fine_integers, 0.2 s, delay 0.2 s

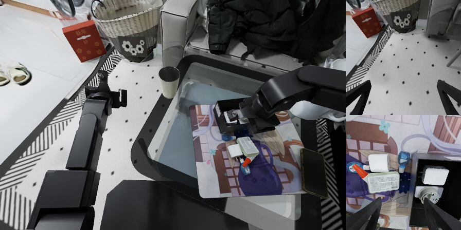R 454 -236 115, -1 0 -100, 98 22 -1, 63. L 611 279 72, 83 11 -54, 3 -99 -15, 99. Base. Camera 216 23 581, 50 0 -87, 2 -100 2
45371,-23575,11519,-19615,-24467,50,6273,61073,27904,7177,-26346,692,-14237,9932,0,0,0

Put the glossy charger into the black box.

41932,-21600,10819,-19720,-24610,-271,6830,61073,27905,7176,-26346,692,-14237,9931,-1,0,-2
